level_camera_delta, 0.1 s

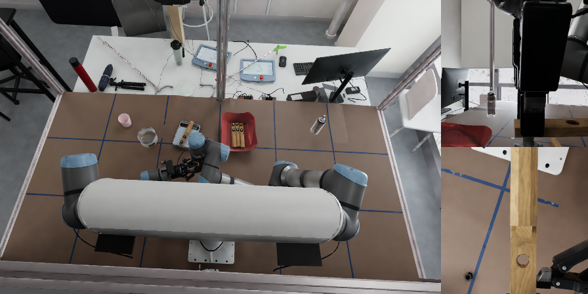R -94 1348 515, 0 100 0, -97 0 -26, 26. L -102 1386 515, 98 -1 21, 21 0 -98, 21. Camera 1609, 1 91 42, 100 -2 0

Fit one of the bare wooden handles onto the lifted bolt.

R501511501500500500474 L500500500500500500479
